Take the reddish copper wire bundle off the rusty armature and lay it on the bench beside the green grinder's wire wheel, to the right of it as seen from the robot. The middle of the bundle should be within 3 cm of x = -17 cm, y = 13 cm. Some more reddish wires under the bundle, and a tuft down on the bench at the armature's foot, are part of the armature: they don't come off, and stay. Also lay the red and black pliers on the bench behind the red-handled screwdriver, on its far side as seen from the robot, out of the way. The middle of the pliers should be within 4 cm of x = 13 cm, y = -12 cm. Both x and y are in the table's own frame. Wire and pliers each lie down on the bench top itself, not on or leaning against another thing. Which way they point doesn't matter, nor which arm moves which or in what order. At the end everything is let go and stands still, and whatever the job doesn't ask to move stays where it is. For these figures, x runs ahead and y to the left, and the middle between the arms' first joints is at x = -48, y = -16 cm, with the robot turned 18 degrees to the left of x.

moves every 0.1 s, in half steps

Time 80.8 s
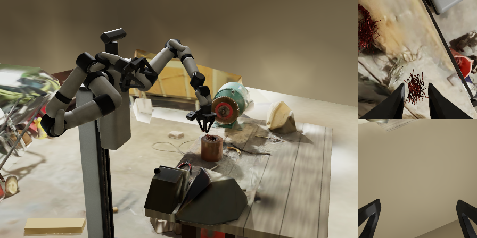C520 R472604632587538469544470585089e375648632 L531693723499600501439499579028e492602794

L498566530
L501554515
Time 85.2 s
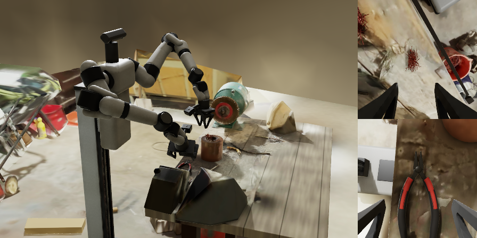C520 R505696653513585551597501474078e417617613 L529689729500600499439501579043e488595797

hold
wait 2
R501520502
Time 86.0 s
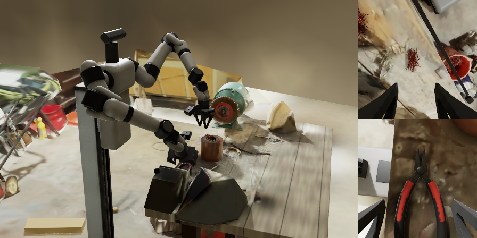C520 R504705654513584552597501474078e422617613 L529689729500600499439501579043e488595797

R502518495
R510500498
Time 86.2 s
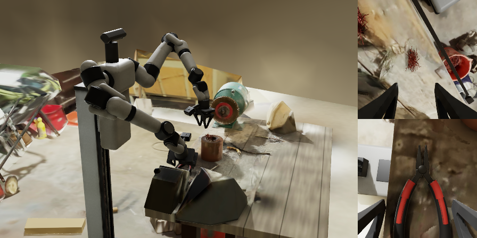C520 R505706654513585552597501475078e425615614 L529689729500600499439501579043e488595797

R504508494
R502506495498502501460e521478505
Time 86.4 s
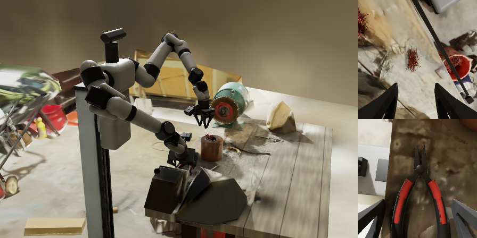C520 R505707654513585552597500475071e425615614 L529689729500600499439501579043e488595797

R501504496498500501460e519478506
R502500493498500501460
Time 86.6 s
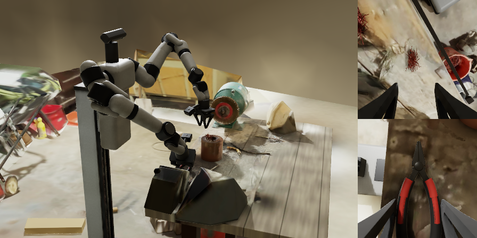C520 R506707653514585551597500474052e427613614 L529689729500600499439501579043e488595797

R499500498500500500460
R497502499501500502460
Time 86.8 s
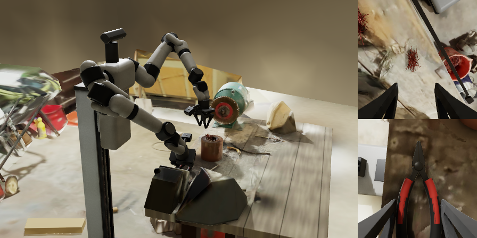C520 R506707654513585551597500475052e427613614 L529689729500600499439501579043e488595797

R499502498500500500460
hold
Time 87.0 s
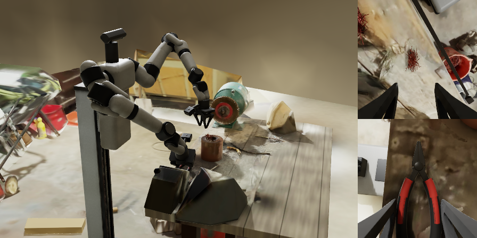C520 R506707654513585551597500475052e427613614 L529689729500600499439501579043e488595797

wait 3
R500478500
R502454499
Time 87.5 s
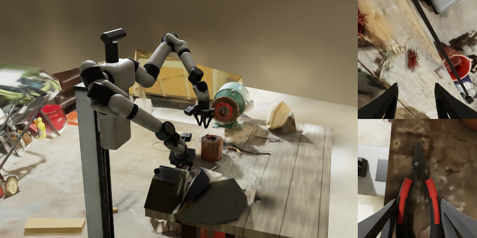C520 R505706654513585552597500475052e427613614 L529689729500600499439501579043e488595797

R529430487500510500490e502452506
R559420474499522498490e517446513
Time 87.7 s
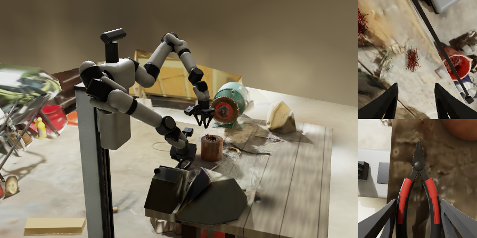C520 R506700654514584553596502472052e426609614 L529689729500600499439501579043e488595797

R578442463496534499490
R587468460497544497490
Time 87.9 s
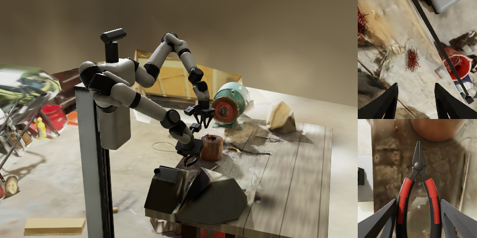C520 R516693649522585549590501457052e430604616 L529689729500600499439501579043e488595797

R584490463497546499490
R579504465501546502490
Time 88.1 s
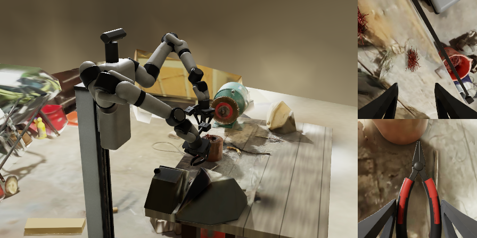C520 R523691646529584545584500446052e433604617 L529689729500600499439501579043e488595797

R579510465499546503490
R581508464498546501490e562500531
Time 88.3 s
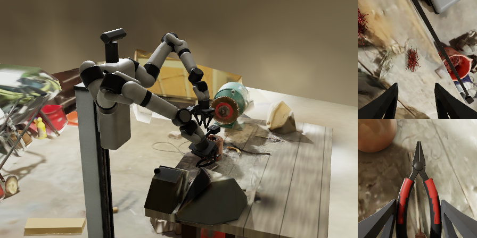C520 R531692642535585540574501432052e438605620 L529689729500600499439501579043e488595797

R581516466498544501490e566508535
R585520465497544499490
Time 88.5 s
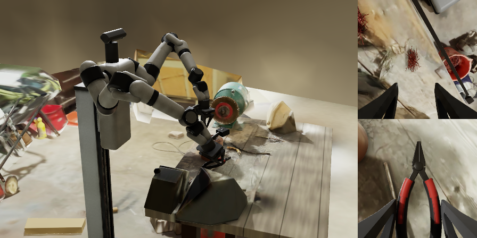C520 R542693637543585532558501419052e446606624 L529689729500600499439501579043e488595797

R570538470498534501490
R551552481501520502490
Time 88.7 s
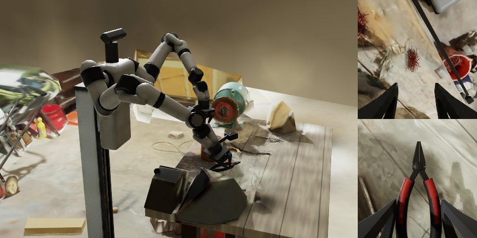C520 R549697634546584527549500413052e451610627 L529689729500600499439501579043e488595797

R527550492499510503490
R512542498
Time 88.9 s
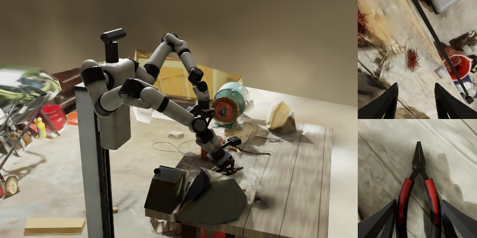C520 R550703634545585526547501412052e454614629 L529689729500600499439501579043e488595797

R506528498
R508514497
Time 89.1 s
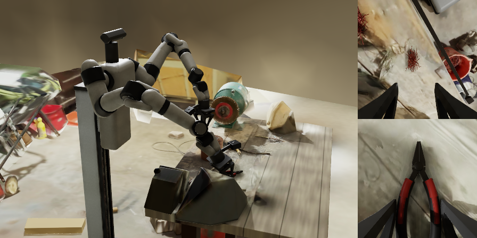C520 R550705634545586525547501412052e455616629 L529689729500600499439501579043e488595797

R506506498
R506504498
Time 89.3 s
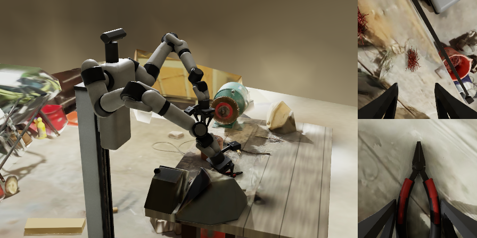C520 R550706634545586525547501412052e455617629 L529689729500600499439501579043e488595797

R506500498
R506498498
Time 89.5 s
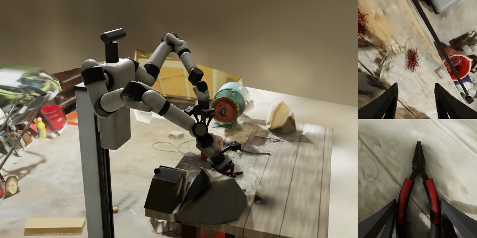C520 R550706634545586525547501412052e455617630 L529689729500600499439501579043e488595797

R506496498
R506496498
R506496498
R504498499
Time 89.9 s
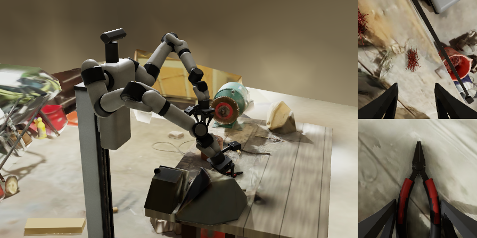C520 R550707634545586525547501412052e456617630 L529689729500600499439501579043e488595797

hold
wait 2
R502498499501500497525
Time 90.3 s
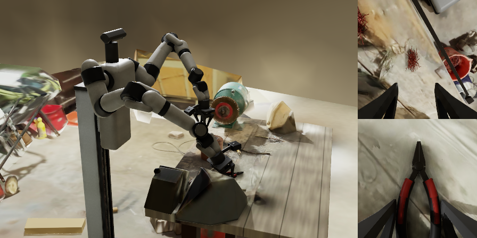C520 R551706634546585525547501412052e456617630 L529689729500600499439501579043e488595797

R502498499502500499525
R499500498500500500522
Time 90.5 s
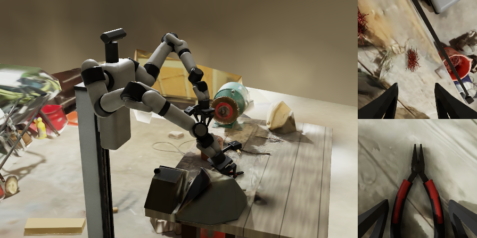C520 R551706633547585525547500412073e456617630 L529689729500600499439501579043e488595797

R496502501501500502505
R495504504
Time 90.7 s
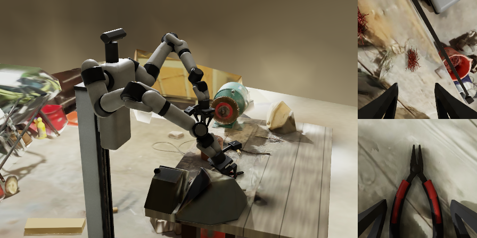C520 R552706633547585525547500412075e455617630 L529689729500600499439501579043e488595797

R498502501
hold
R494480502
R491458499
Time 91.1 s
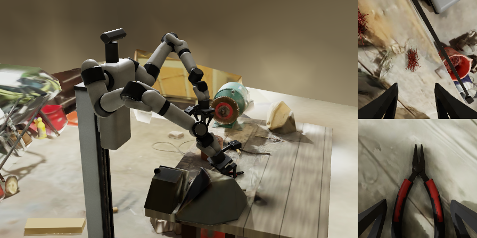C520 R551704634546585525547501412075e455615629 L529689729500600499439501579043e488595797

R484434491
R481418488
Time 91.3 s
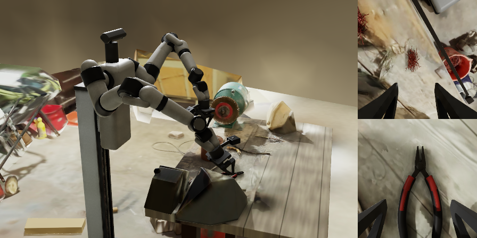C520 R549700633546585526547502412075e453612628 L529689729500600499439501579043e488595797

R481434488
R485452488
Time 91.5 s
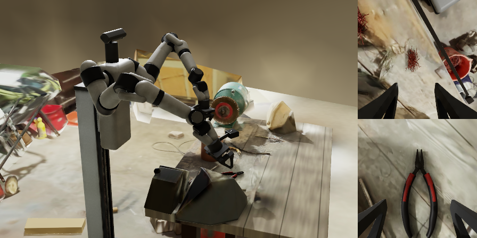C520 R547691632547585526546501411075e449607626 L529689729500600499439501579043e488595797

R492478495
R495494498
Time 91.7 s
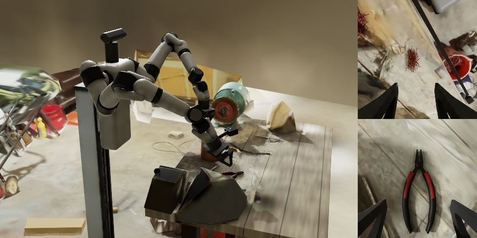C520 R547689632547584526546501411075e448606625 L529689729500600499439501579043e488595797

hold
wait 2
R497502499
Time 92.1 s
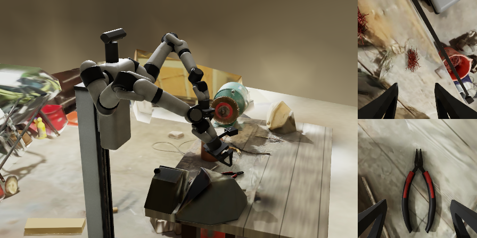C520 R547690632547585525546501411075e448606625 L529689729500600499439501579043e488595797

hold
hold
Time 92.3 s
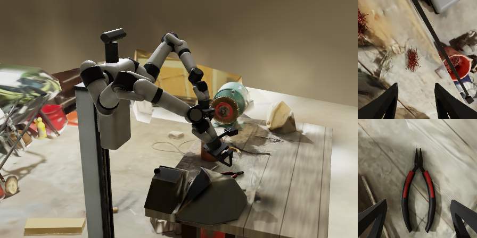C520 R546690631547585525546501411075e448606625 L529689729500600499439501579043e488595797

hold
hold
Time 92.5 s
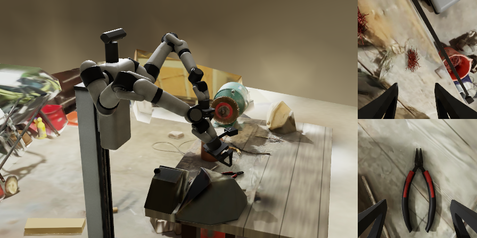C520 R546690632547585525546501411075e448606625 L529689729500600499439501579043e488595797

hold
hold
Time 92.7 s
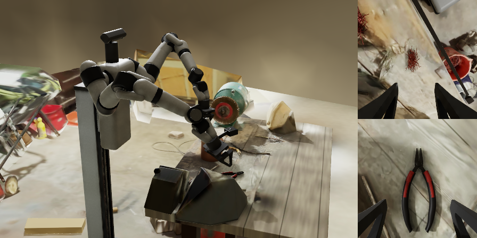C520 R546690632547585525546501411075e448606625 L529689729500600499439501579043e488595797

hold
hold
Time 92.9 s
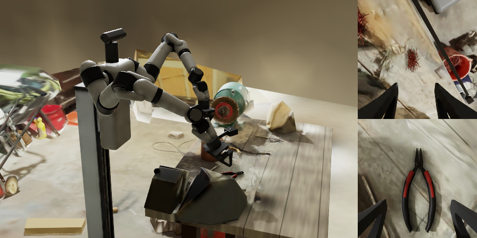C520 R546690632547585525546501411075e448606625 L529689729500600499439501579043e488595797

hold
hold
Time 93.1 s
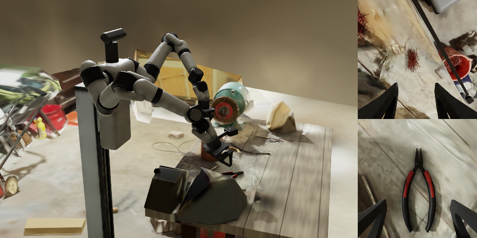C520 R546690632547585525546501411075e448606625 L529689729500600499439501579043e488595797

hold
hold
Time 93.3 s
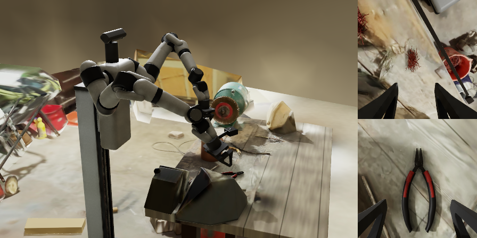C520 R546690632547585525546501411075e448606625 L529689729500600499439501579043e488595797

done
